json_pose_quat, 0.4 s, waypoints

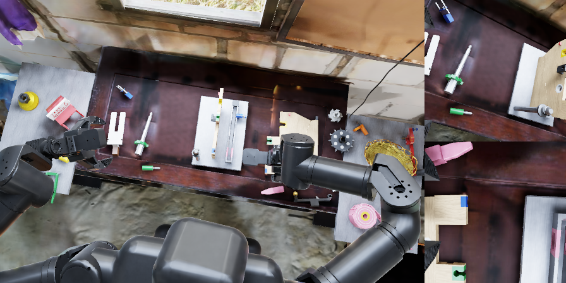R 355 -189 62, 0 0 -100, 99 11 0, 69. L 316 321 266, 32 -38 -86, -92 -35 -19, 94. Camera 148 -8 1376, 19 3 -98, 16 -99 0
{"right": {"position": [0.355, -0.189, 0.062], "rotation": [0.000, 0.669, 0.743, 0.002], "gripper": 0.069}, "left": {"position": [0.316, 0.321, 0.266], "rotation": [0.062, 0.781, -0.567, 0.252], "gripper": 0.094}}

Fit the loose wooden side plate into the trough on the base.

{"right": {"position": [0.354, -0.191, 0.007], "rotation": [0.000, 0.668, 0.744, 0.001], "gripper": 0.068}, "left": {"rotation": [0.062, 0.782, -0.567, 0.252]}}
